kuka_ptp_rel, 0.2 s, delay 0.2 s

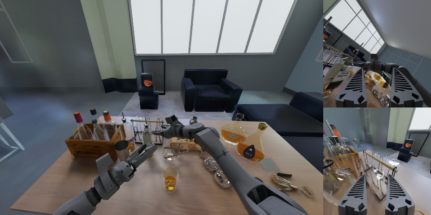R joints -55 -12 -22 -96 5 -42 25, 524 46 151, 65 60 -47, 68 -74 0, 79. L joints 107 0 -16 -121 -36 24 -58, 268 81 264, 69 -71 14, -63 -49 60, 103. Base. Camera -117 23 696, 87 -1 -50, -2 -100 -1

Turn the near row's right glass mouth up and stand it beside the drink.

R: PTP_REL {A1 -0.11, A2 0.04, A3 0.00, A4 -0.11, A5 0.00, A6 0.26, A7 -0.25}
R: GRIP(64.0)
L: GRIP(104.3)
